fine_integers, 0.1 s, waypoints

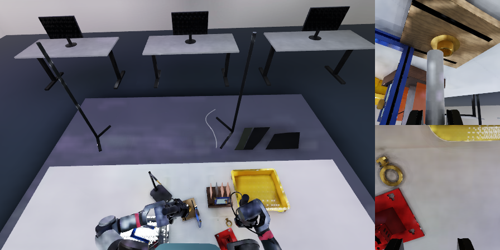R 230 -325 126, -2 -5 -100, 3 -100 5, 45. L 334 28 125, 40 -51 -76, 71 70 -9, 18. Camera -84 -27 1337, 69 3 -73, 1 -100 -3
22971,-32517,12620,30946,430,-364,4540,33390,2846,12495,9314,23101,-4517,1754

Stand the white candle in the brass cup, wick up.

22971,-32517,12620,30946,430,-364,4540,34614,2238,11873,8947,21520,-4596,0
